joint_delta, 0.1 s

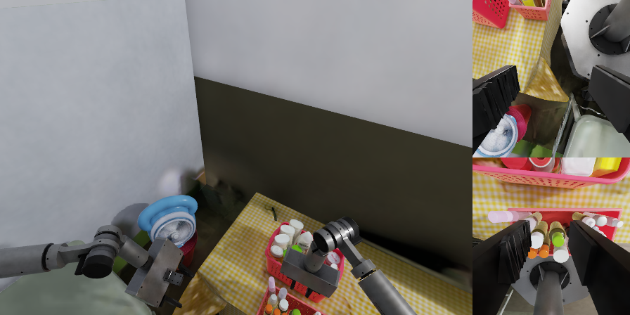R joints 113 -104 -90 -82 1 97 54, 371 -207 212, 5 -2 -100, -49 -87 -1, 39. L joints 61 73 -33 -100 -44 61 33, 354 153 259, -2 -42 -91, -94 31 -12, 72. Base. Camera 82 -1 972, 78 -1 -63, -1 -100 0

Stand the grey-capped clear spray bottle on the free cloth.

R500500500500500500500501 L500500500500500500500499 B504508511
